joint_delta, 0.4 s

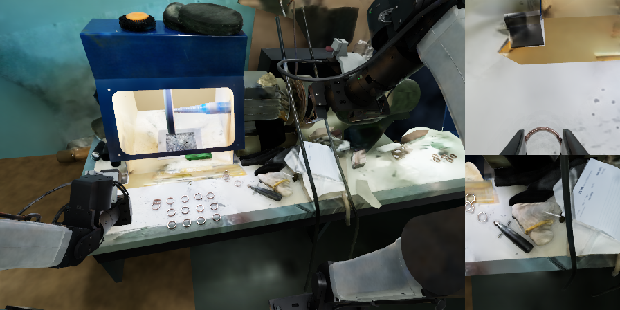R joints -12 77 99 -84 -7 -11, 277 -288 323, 48 2 -88, 1 -100 -1, 98. L joints -16 78 14 24 -14 -11, 309 205 43, 78 3 -62, 4 -100 -1, 22. Camera -84 -3 569, 72 -17 -68, -16 -98 8

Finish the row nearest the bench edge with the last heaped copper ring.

L361408452469508505489
